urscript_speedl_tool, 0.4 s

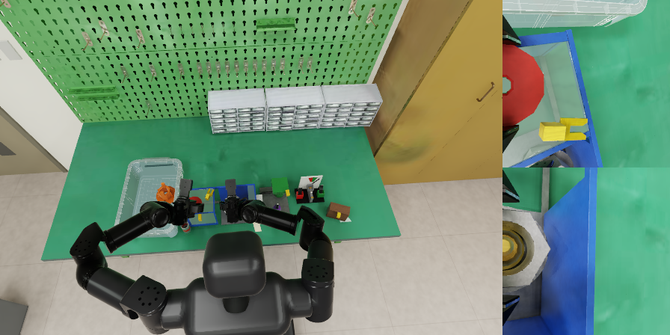R -107 1318 616, -8 82 56, 99 2 12, 90. L -283 1244 575, 9 82 56, 99 0 -16, 78. Camera 1425, -1 85 53, 100 1 0

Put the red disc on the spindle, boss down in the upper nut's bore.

speedl(in_tool([0.055, -0.001, -0.086, 0.00, -0.01, 0.00]), a=5) # right
rq_move(40) # right
speedl(in_tool([0.000, 0.000, 0.000, 0.00, 0.00, 0.00]), a=5) # left
rq_move(106) # left
